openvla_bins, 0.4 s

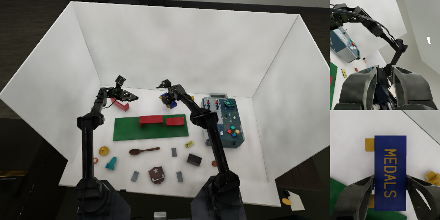R 33 -58 1267, -17 29 94, 84 -46 29, 54. L -166 -71 1035, 93 16 -32, -29 -16 -94, 20. Camera 1059, 1 -57 -82

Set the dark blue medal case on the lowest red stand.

139 147 108 120 99 79 50 128 128 128 128 128 128 79
